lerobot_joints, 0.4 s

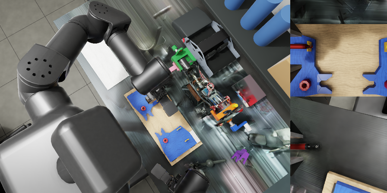R joints -99 -45 159 -140 -45 54 -10, 164 -284 24, 3 -9 -100, 95 31 0, 33. L joints -61 38 -87 -127 42 88 -16, 297 94 80, 3 -7 -100, -100 -3 -2, 49. Camera 157 -29 1026, 10 16 -98, 84 -55 0
{"right_j1.pos": -99.2, "right_j2.pos": -44.5, "right_j3.pos": 159.0, "right_j4.pos": -139.5, "right_j5.pos": -44.6, "right_j6.pos": 54.5, "right_j7.pos": -10.1, "right_grip.pos": 31, "left_j1.pos": -61.2, "left_j2.pos": 37.8, "left_j3.pos": -86.5, "left_j4.pos": -126.8, "left_j5.pos": 41.6, "left_j6.pos": 87.7, "left_j7.pos": -15.9, "left_grip.pos": 46}

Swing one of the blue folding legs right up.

{"right_j1.pos": -97.0, "right_j2.pos": -45.2, "right_j3.pos": 158.1, "right_j4.pos": -138.1, "right_j5.pos": -42.6, "right_j6.pos": 54.4, "right_j7.pos": -9.2, "right_grip.pos": 0, "left_j1.pos": -68.3, "left_j2.pos": 29.0, "left_j3.pos": -91.7, "left_j4.pos": -118.3, "left_j5.pos": 83.6, "left_j6.pos": 86.2, "left_j7.pos": 22.6, "left_grip.pos": 65}
